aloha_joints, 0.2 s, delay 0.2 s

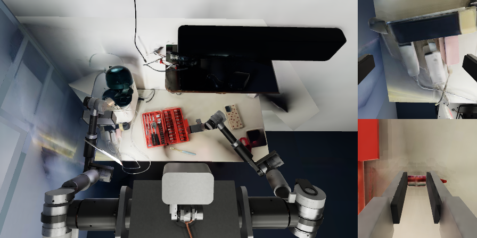R joints 134 -82 -132 -88 28 97 32, 491 -110 36, 32 12 -94, 22 -97 -5, 17. L joints -111 -86 102 -112 -9 130 -16, 473 425 117, 2 1 -100, -1 -100 -1, 82. Camera -21 26 1234, 44 -2 -90, -1 -100 2
[-1.939, -1.507, 1.785, -1.948, -0.158, 2.274, -0.283, 1.00, 2.339, -1.437, -2.301, -1.540, 0.480, 1.692, 0.553, 0.21]

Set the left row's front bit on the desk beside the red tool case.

[-1.932, -1.504, 1.784, -1.952, -0.157, 2.271, -0.281, 1.00, 2.329, -1.432, -2.310, -1.526, 0.474, 1.672, 0.550, 0.18]
